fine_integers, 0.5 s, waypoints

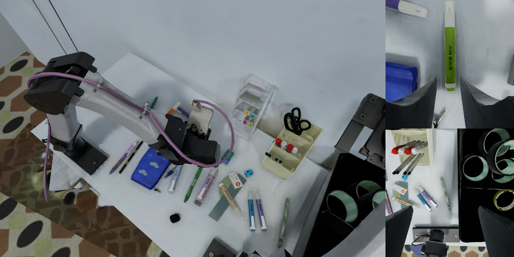R 281 -354 318, 49 -1 -87, 1 -100 1, 87. L 234 -11 36, 71 11 -70, 18 -98 3, 30. Camera -36 -187 717, 40 28 -87, 58 -82 0
28068,-35366,31758,30288,212,7947,8700,23415,-1071,3573,-28391,-2833,-12046,2998

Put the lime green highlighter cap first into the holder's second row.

28082,-35366,31770,30286,208,7959,8700,23454,-1344,1757,-28348,-2573,-11788,3036
